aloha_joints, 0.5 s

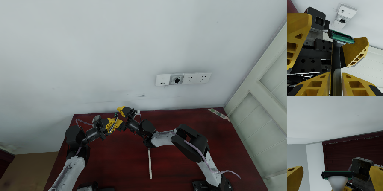R joints 54 126 72 75 -5 111, 336 177 262, 47 80 37, -12 47 -87, 85. L joints 6 60 26 37 67 -111, 281 188 267, 50 -87 2, 27 17 95, 13. Camera -75 36 846, 68 -2 -73, -6 -100 -3
[0.106, 1.053, 0.454, 0.646, 1.165, -1.936, 0.14, 0.940, 2.202, 1.264, 1.313, -0.093, 1.945, 0.91]

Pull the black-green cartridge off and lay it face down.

[0.106, 1.053, 0.454, 0.646, 1.165, -1.936, 0.00, 0.943, 2.214, 1.268, 1.319, -0.090, 1.944, 0.47]
